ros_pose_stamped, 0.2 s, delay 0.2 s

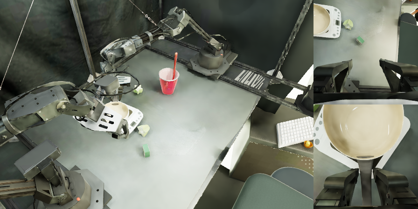R 187 71 63, -10 13 -99, 79 62 0, 26. L -60 281 241, -15 -48 -86, -96 -13 24, 54. Camera -383 514 751, 42 -55 -72, -79 -61 0
right_pose: {position: {x: 0.1875, y: 0.0712, z: 0.0632}, orientation: {x: -0.435, y: -0.897, z: -0.036, w: 0.073}}
right_gripper: {position: 0.0257}
left_pose: {position: {x: -0.0601, y: 0.2805, z: 0.2413}, orientation: {x: 0.744, y: -0.615, z: 0.098, w: 0.242}}
left_gripper: {position: 0.0544}

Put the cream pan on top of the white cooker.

right_pose: {position: {x: 0.1889, y: 0.0674, z: 0.0590}, orientation: {x: -0.436, y: -0.896, z: -0.032, w: 0.072}}
right_gripper: {position: 0.0000}
left_pose: {position: {x: -0.0599, y: 0.2805, z: 0.2410}, orientation: {x: 0.744, y: -0.615, z: 0.097, w: 0.241}}
